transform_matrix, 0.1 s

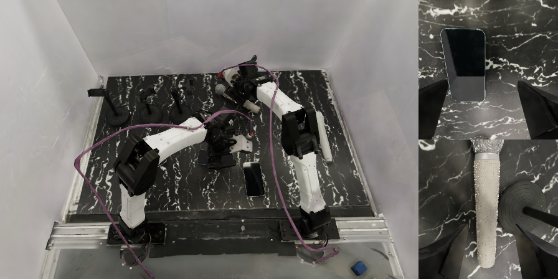R 570 -105 85, 59 31 -75, 74 -57 35, 61. L 261 -1 86, -3 -38 -93, -100 9 0, 90. Camera -176 27 962, 51 1 -86, -2 -100 -2
right matrix: 0.323 0.743 0.586 0.570 0.761 -0.572 0.307 -0.105 0.563 0.347 -0.750 0.085; gripper: 0.061
left matrix: -0.085 -0.996 -0.035 0.261 -0.922 0.092 -0.375 -0.001 0.377 0.000 -0.926 0.086; gripper: 0.090

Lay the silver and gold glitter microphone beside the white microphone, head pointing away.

right matrix: 0.326 0.745 0.582 0.570 0.749 -0.579 0.322 -0.106 0.577 0.331 -0.746 0.083; gripper: 0.062
left matrix: -0.083 -0.996 -0.035 0.261 -0.922 0.090 -0.375 -0.001 0.377 0.001 -0.926 0.087
